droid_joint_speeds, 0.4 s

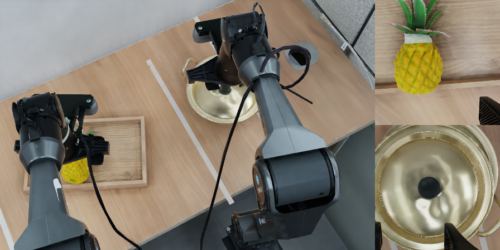R joints -15 83 -63 -1 68 1, 273 -224 164, 17 -4 -98, -25 -97 0, 51. L joints -11 86 -60 0 66 17, 269 112 129, 5 -1 -100, -44 -90 -1, 92. Camera -113 48 979, 37 -18 -91, -43 -90 0

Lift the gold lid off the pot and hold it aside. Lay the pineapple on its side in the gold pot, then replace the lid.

[-0.09, 0.25, -0.06, 0.06, -0.07, -0.09, 0.46, 0.01, 0.03, 0.11, 0.01, -0.23, 0.03, 0.00]
